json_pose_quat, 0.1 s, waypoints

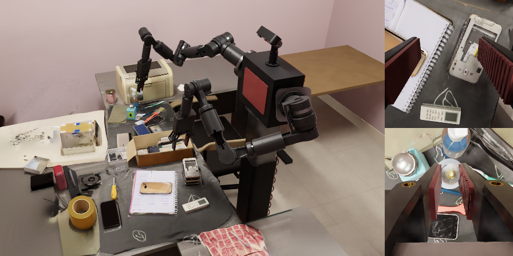R 473 -636 181, 17 -20 -97, -78 -62 -1, 18. L 440 67 216, 5 -24 -97, -99 -16 -1, 59. Camera 869 1408 1282, -29 -77 -56, -94 35 0
{"right": {"position": [0.473, -0.636, 0.181], "rotation": [0.053, 0.893, -0.430, 0.120], "gripper": 0.018}, "left": {"position": [0.440, 0.067, 0.216], "rotation": [0.073, 0.757, -0.642, 0.097], "gripper": 0.059}}

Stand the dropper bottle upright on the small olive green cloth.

{"right": {"position": [0.546, -0.648, 0.234], "rotation": [0.053, 0.894, -0.429, 0.120], "gripper": 0.000}, "left": {"position": [0.439, 0.067, 0.216], "rotation": [0.072, 0.755, -0.645, 0.097]}}
